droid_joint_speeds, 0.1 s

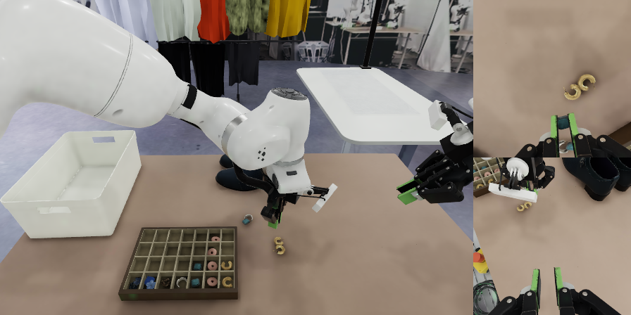R joints -11 -58 -1 -166 37 113 -91, 310 -339 207, 22 53 -82, 92 -38 0, 22. L joints -38 20 -15 -107 9 128 65, 380 -92 50, 0 0 -100, -86 51 0, 18. Camera -95 4 577, 82 0 -57, 0 -100 0

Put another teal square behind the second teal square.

[0.00, 0.00, 0.00, 0.00, 0.00, 0.00, 0.00, 0.75, 0.00, -0.02, 0.00, 0.02, -0.01, -0.03, 0.01, 1.00]
